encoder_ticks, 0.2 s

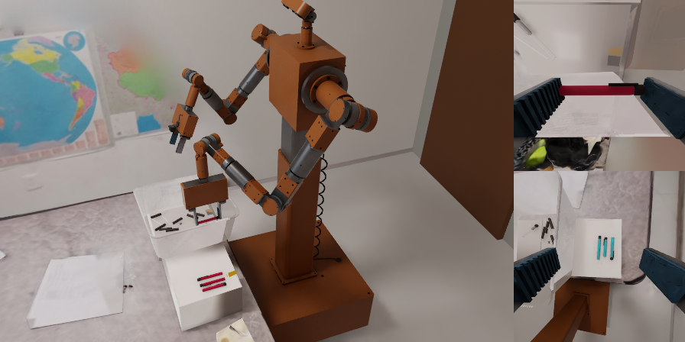R joints 126 -81 -99 -111 21 118 17, 453 -238 341, 42 14 -90, 8 -99 -12, 88. L joints -116 -98 142 -94 -14 121 30, 426 146 245, -1 10 -100, -100 -4 1, 80. Torso joints 166. Base. Camera 730 1518 1408, -28 -78 -56, -94 34 0
3484,1127,918,784,2291,3389,2244,88,727,930,3662,973,1884,3428,2394,80,166,0,0,2048

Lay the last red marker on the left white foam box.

3484,1127,918,784,2291,3389,2244,88,701,928,3638,934,1861,3482,2395,73,166,0,0,2048
